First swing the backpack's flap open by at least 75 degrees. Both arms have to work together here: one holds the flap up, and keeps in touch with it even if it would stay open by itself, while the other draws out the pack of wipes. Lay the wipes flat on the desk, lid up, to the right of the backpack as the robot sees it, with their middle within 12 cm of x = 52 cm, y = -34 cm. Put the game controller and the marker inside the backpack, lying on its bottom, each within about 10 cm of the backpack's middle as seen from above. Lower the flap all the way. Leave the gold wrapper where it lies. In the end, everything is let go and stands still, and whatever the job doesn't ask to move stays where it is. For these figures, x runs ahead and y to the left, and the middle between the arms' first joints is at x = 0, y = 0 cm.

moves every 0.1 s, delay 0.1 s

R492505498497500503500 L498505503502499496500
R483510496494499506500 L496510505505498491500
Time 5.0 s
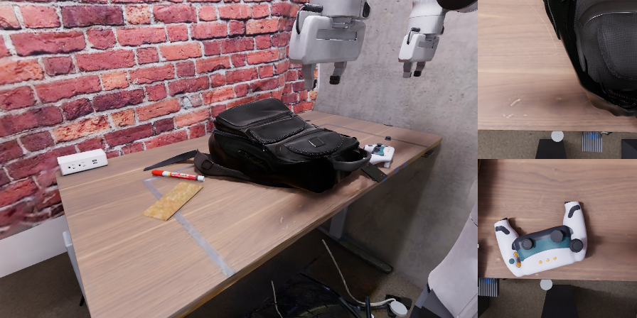C524 R639520456500600498576501564078e713432371 L544517379499600503575499566078e618433288

R460524491487498515500 L491524512511496480500
R441537488480497522500 L486537519516495470500
R427550486475496527500 L480548525519493463493
R421557487472496528500 L475554529520493459493
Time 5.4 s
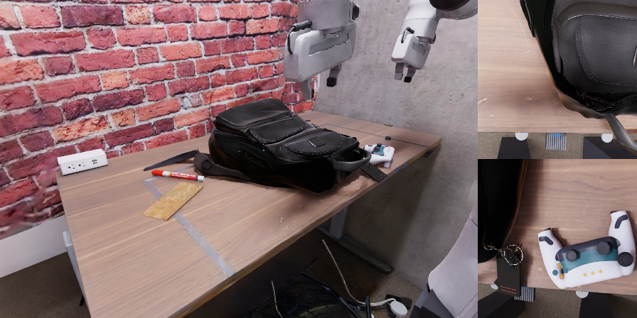C524 R627525452483598486573522564078e711430378 L543522381519597516569475568074e611431292

R419559489472496528500 L472557531520492459500
R418559493473496527500 L470558532520493459500
R426554498477497524500 L470557532519494459495
R433549500481497521500 L468556532519495460495
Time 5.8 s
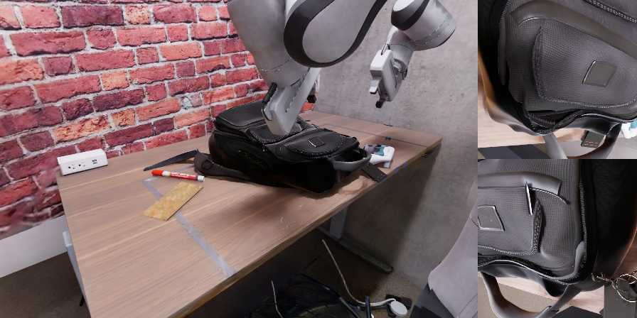C524 R605539445455579458558561554078e695427399 L539536388554573542542433562068e589428310

R449537503486497515500 L469553529517496465500
R462527504490497512500 L471550526516497470500
R476515505494498508500 L476541519512498478500
R486507504497499505500 L481530513509498484500
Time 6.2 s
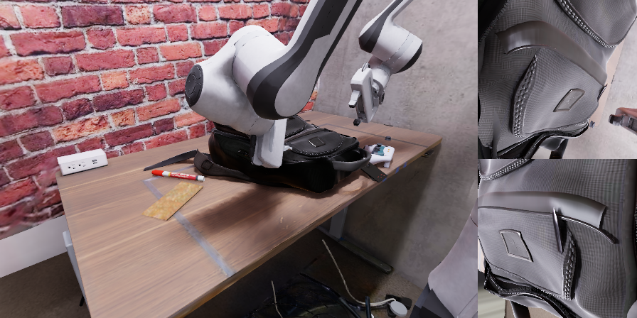C524 R591549444446565446547576545078e674430410 L533548395571542556511414550064e570435337

R492502503498500503500 L487517509506499490500
R495500501498500503500 L491507506505500494500
R496501500 L494501504504500497500
R497502500 L496499503503500498500
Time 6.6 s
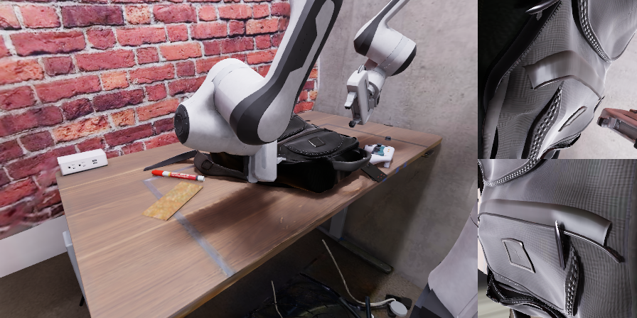C524 R589550445445563445545578544078e671431411 L530554397574532559502411546064e561443347

R498503500 L497499502503500498500
R498503500 L498500501503500498500
R498502500 L498501500
R498501500 L499503500
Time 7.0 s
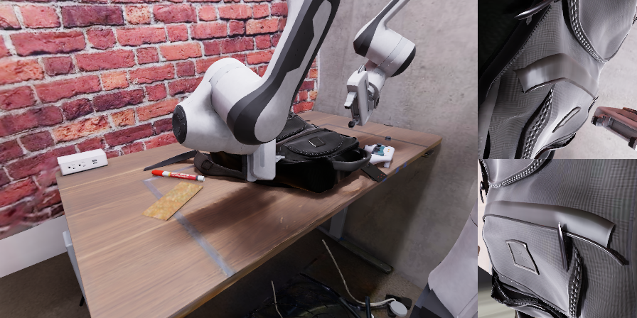C524 R589550445444561444543579543078e670431412 L529553398575530559501410544064e560443347

L500503500
hold
hold
hold
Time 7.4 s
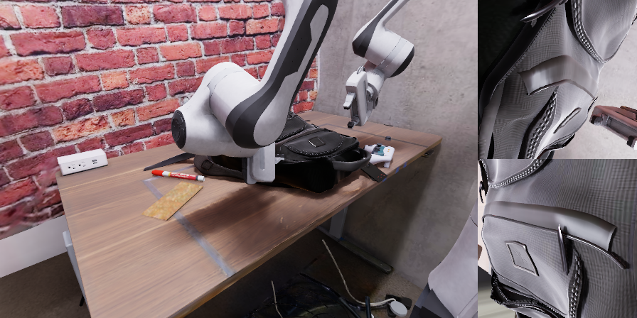C524 R588551445444561444543579543078e670432412 L529554398575529560501410543064e559444348

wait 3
R495506499498500502500 L501499500
R489513499496500504500 L502498501
R484520499495500505500 L502498502
R480527501494500506500 L503498503
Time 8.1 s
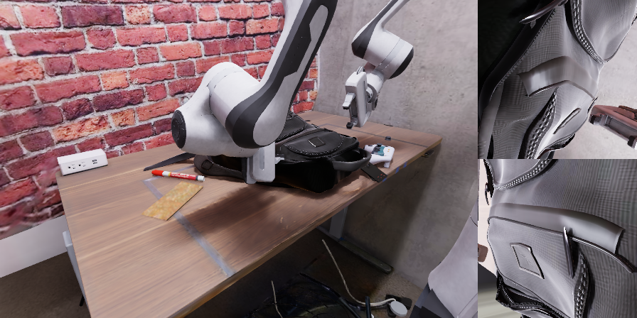C524 R587551444442558443541582541078e668433413 L529554398575529559501410543064e559444348

R483528501496500504500 L503498503
R487527501497500502500 L503498502
R489521498 L502498502
R490515496 L502498501
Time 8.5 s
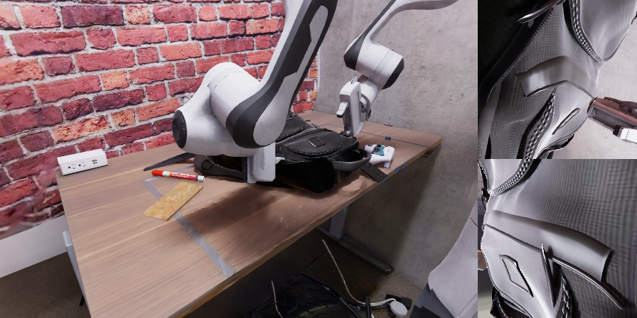C524 R583558444439553441538585537078e660437416 L529554398575529559501410543064e559444348

R489508494 L502498501
R488505492 L502498501
R487503492 L502498501
R488502492 L502499500
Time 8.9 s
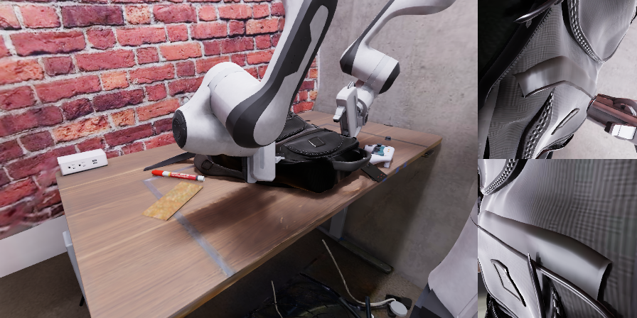C524 R580561442439552440538585536078e657438417 L529554399575529559501410543064e559444348

R491496494497500497500
R493489497493500494500
R494476501484501490500
R495464504476501487500
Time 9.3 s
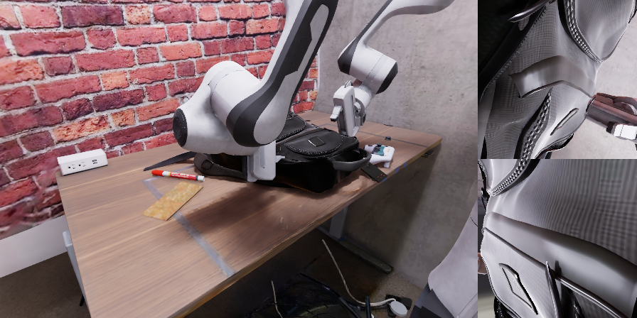C524 R577559440439550438539586532078e656439417 L530554399575529559501410543064e560444348

R495458508473502485500
R495458511473502484500
R497467510479501485500 L506500505500500500500
R498476508484500487500 L512499511501500499500
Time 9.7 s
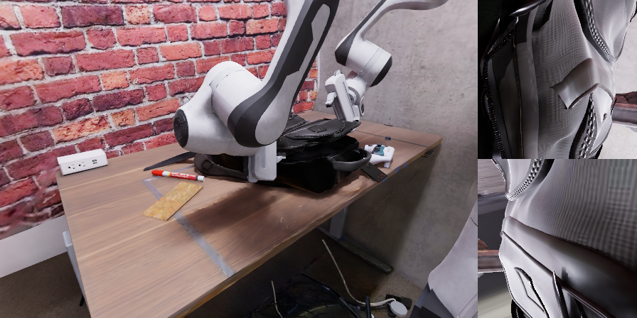C524 R575548442443539428549587508078e658439419 L530554399575529559500410543064e560444348

R501487505491499490500 L522499519502499497500
R503494503495499493500 L530499525503499496500
R504499502497498495500 L528500523503499497500
R504500501498498495500 L523500518502499498500
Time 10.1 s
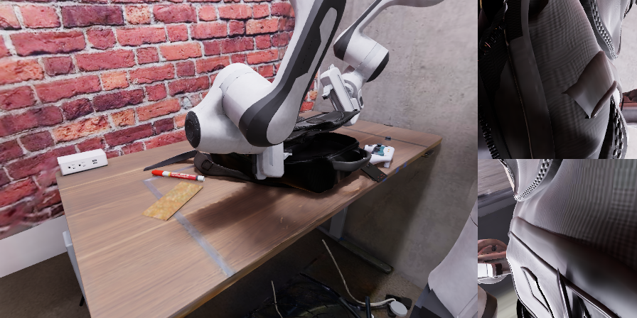C524 R573544443444536425554584500078e658439420 L536553404575525561497409541064e562443349

R504500501498498496500 L513500510502499499471
R504500501499498496500 L505499504501499500471
R503500501499498497500 L500499501501499500485
R502500501 L499499500501500500507
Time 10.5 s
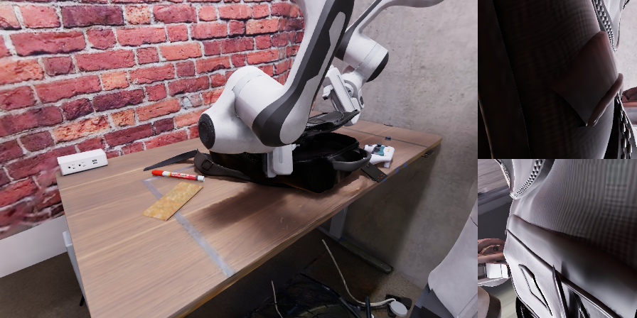C524 R574544443445536425556583499078e658439420 L541553408575523562496408540027e563443349

hold
hold
hold
hold
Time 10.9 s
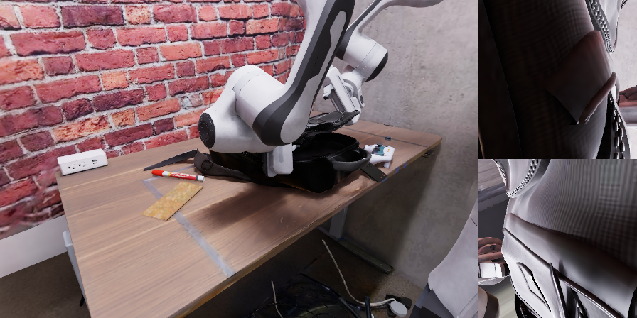C524 R575544444447537424557582499078e658439421 L541553408575523562496408539034e563442349

hold
hold
hold
hold
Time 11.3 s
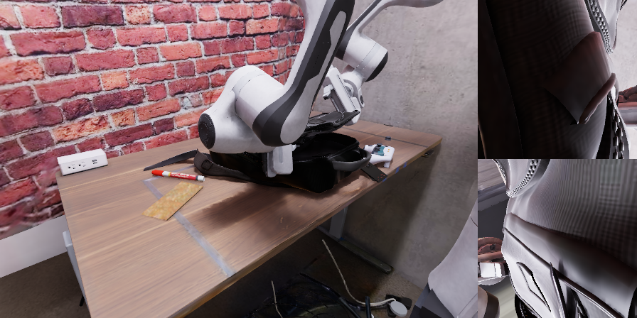C524 R575544444447536424557582499078e658439421 L540553408575523562495408539034e563442349

hold
hold
R506500505501500499500 L499501500500500501495
R513500511503499498500 L499501500500500501495
R529499523505498496500 L498498501499500499500
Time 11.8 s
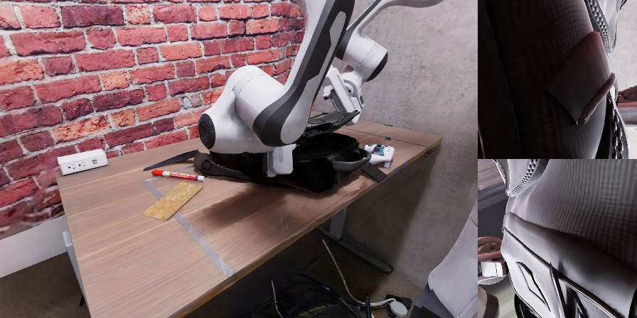C524 R575544444447537423558582500078e658439421 L540553408575523562495408539028e563442349

R543498535507497494500 L498495501498500497500
R553493541509496493500 L496490503496500493500
R558488542509495492500 L495484504494499490500
R543485527518486496500 L489470509490498481500
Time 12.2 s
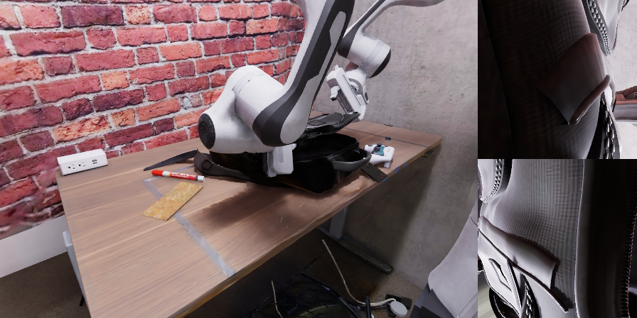C524 R586545454454546424562578509078e661438422 L540553408575522562493409541028e563442349

R527486513527477500500 L484458515486497473500
R512487501535469504500 L476449522482495466500
R505489495541464506500 L470447529479493463500
R503489492543462507500 L466451535476492461500
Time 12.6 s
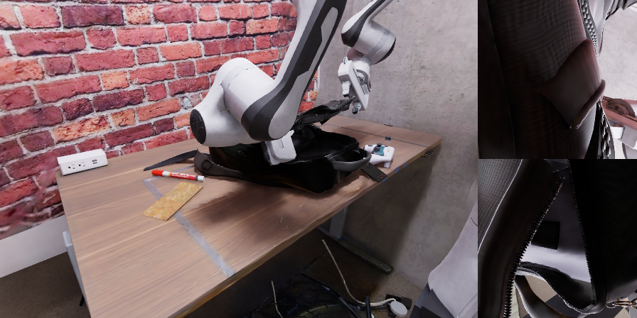C524 R595543461472566430558570542078e666435420 L536543411577512563469421552028e562442348

R505489491543461508500 L464457538474491460500
R508489490542460509500 L462466540472491460500
R511490490542460509500 L461474542472491460500
R512491489542460509500 L460483543471491462500
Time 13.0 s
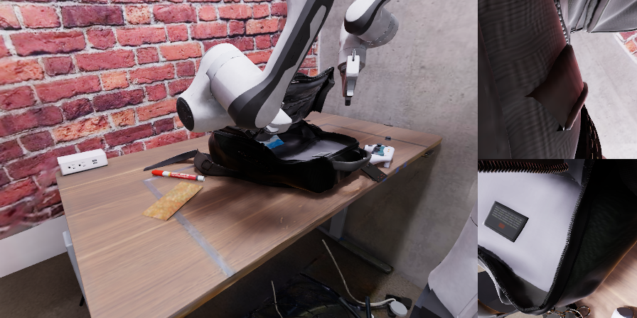C524 R594540461491590458528543586078e672431411 L525530421571501571438454563028e560443347

R513492488541460509500 L459490543471491463500
R512493487540459508500 L463497540472494468500
R511493487540459508500 L466502536474497473500
R504496482535458505500 L474504529481499480500
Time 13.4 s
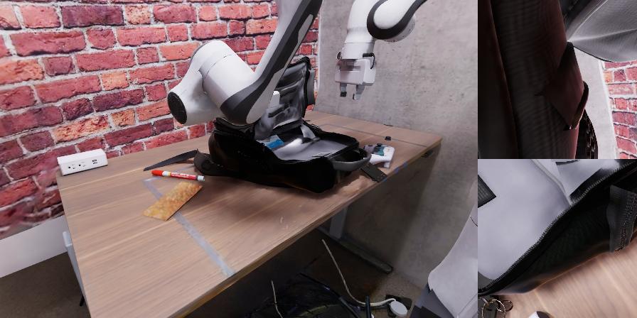C524 R593537461495600499487501599078e681428404 L515526432564498577423497564028e558446350

R498498478531457501500 L479504522486500485500
R489504475528458497500 L486504515492500490500
R481508476526458495500 L491502510495500494500
R476512476525459493500 L494501507497500496500
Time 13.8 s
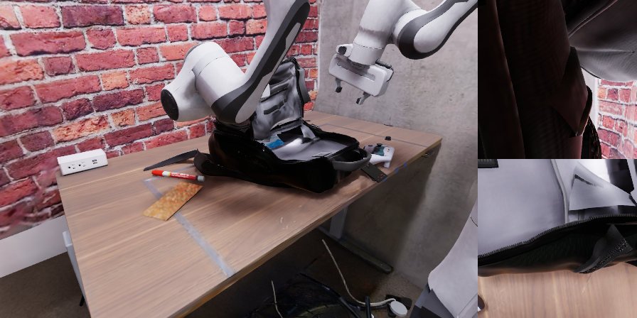C524 R590537457490595530445469578078e684427400 L510527437563500577424516562028e556449353

R473516478524459493500 L496499506498500497500
R470518479524459492500 L496499506
R467518480524459492500 L497499506
R464518481524459492500 L497499505
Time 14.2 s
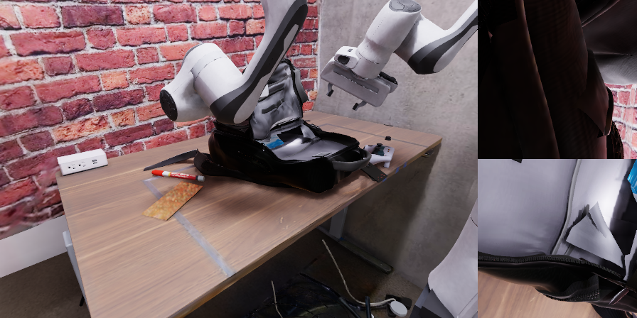C524 R582539450480584550416459535078e680428400 L509528438563500577424518562028e555450353

R463518481524459491500 L498500504
R462518483524459491500 L499500502
R462519484524459490500
R461520488525465491500 L501500500500500500495
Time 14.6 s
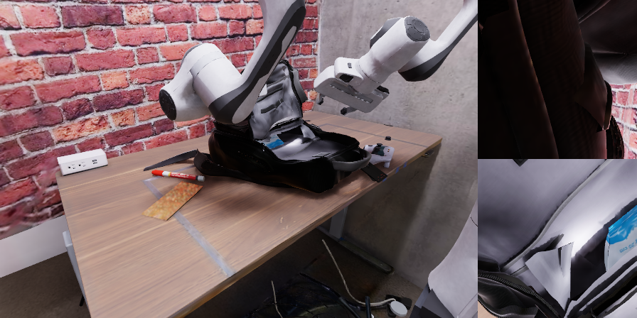C524 R572543445462571559408464484078e671430403 L508527439563500578424520562028e555451354

R460521490526469492500 L501499499500500500495
R457524494527474493500 L501499499500500500495
R454527497529477493500 L501499499500500500495
R456528500527480493500 L501499499500500500495
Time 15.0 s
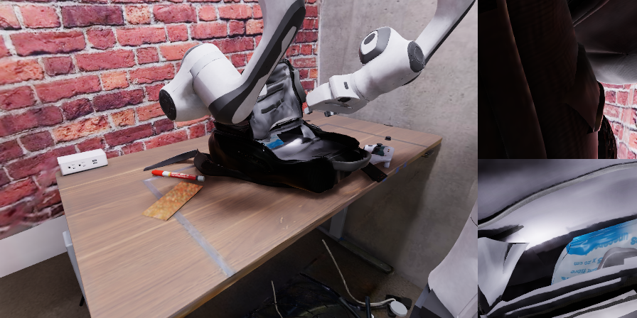C524 R560547443447557563417481447078e662434406 L508527439563500578424520562018e555451354

R459528502526481493500 L501499499500500500495
R469524503520485494500 L501499499500500500495
R478519503515489494500 L501499499500500500495
R489512502509494495500 L501499499500500500495
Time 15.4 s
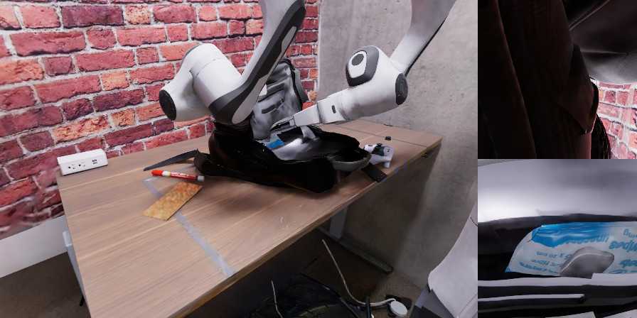C524 R549553444437543565427498431078e651440409 L508527439563500578424520562013e555451354

R495507500505496496500 L501499499500500500495
R500504499503497497500 L501499499500500500495
R502503499503498497500 L501499499500500500509
R503503499502498497500
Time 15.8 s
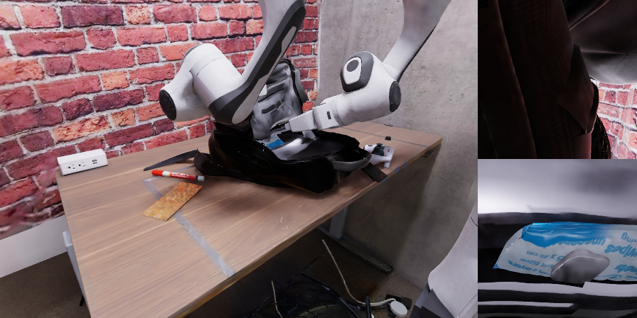C524 R546555444436541565430502429078e648442410 L508527439563500578424520562012e555451354

R503504499502499497500
R504504499502499498500
R504503499
R503502499
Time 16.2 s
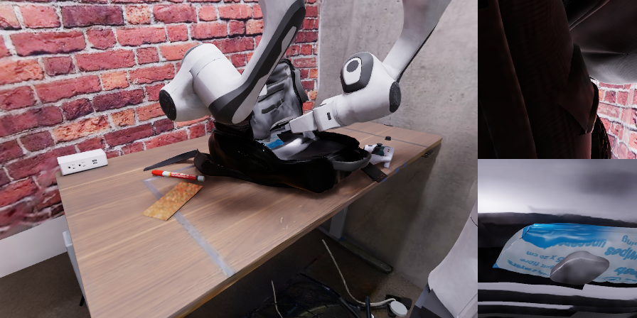C524 R546555444436541565430504428078e647442409 L508527439563500578424520562013e555451354

R503501500
R503500500
R503499500
R502499500
